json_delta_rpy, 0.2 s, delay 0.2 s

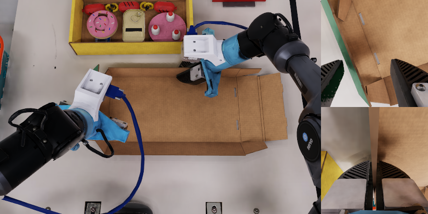R 397 -80 167, -1 62 -78, -100 0 2, 2. L 268 113 216, 31 -6 -95, -35 -94 -6, 66. Camera 122 -29 834, 27 1 -96, 0 -100 -1

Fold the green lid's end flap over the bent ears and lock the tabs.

{"right": {"grip": 0.00}, "left": {"position": {"x": -1.5, "y": 0.5, "z": -5.4}, "rotation": {"roll": -6.9, "pitch": 3.4, "yaw": 2.4}, "grip": 0.70}}
